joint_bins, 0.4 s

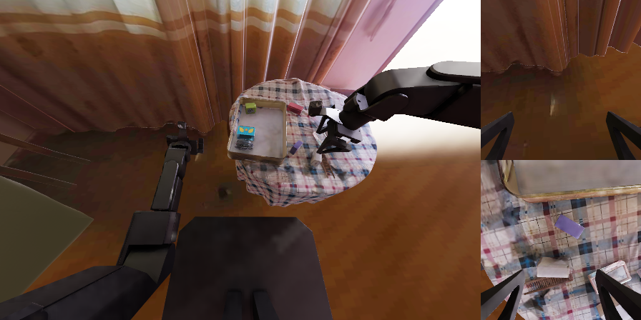R joints -83 60 98 -112 -76 22 64, 474 -219 93, 8 21 -97, 97 -25 2, 75. L joints 7 -8 -1 87 1 1 -34, 616 265 -82, 86 8 -51, 1 -99 -14, 99. Torso joints 240. Base. Camera 219 28 418, 50 0 -87, 0 -100 0

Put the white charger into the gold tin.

140 133 133 128 144 126 116 196 128 128 128 128 128 128 128 253 128 128 128 128
